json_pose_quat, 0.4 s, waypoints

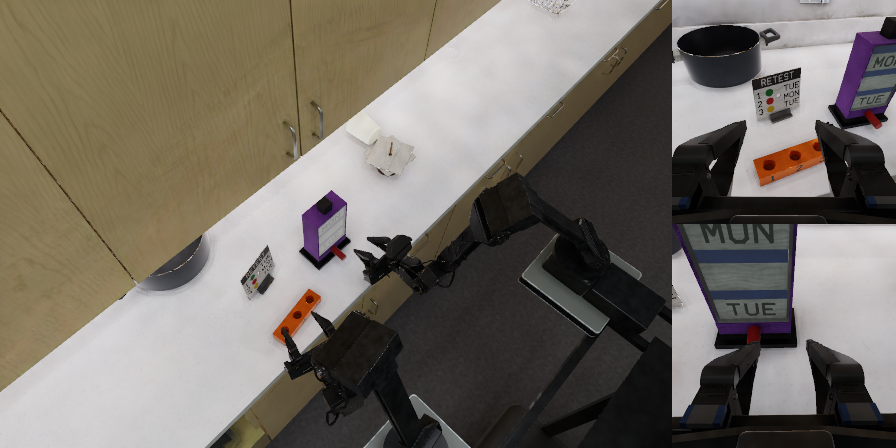R 413 -26 94, 93 -3 -35, -2 -100 4, 42. L 346 259 195, 95 -24 -22, -24 -97 2, 65. Camera 29 487 1264, 35 -37 -86, -71 -70 1
{"right": {"position": [0.413, -0.026, 0.094], "rotation": [0.020, 0.823, 0.002, 0.568], "gripper": 0.042}, "left": {"position": [0.346, 0.259, 0.195], "rotation": [0.083, 0.776, -0.091, 0.619], "gripper": 0.065}}

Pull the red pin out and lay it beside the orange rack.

{"right": {"position": [0.431, 0.016, 0.047], "rotation": [0.009, 0.833, -0.002, 0.553]}, "left": {"position": [0.347, 0.258, 0.199], "rotation": [0.081, 0.773, -0.093, 0.623]}}
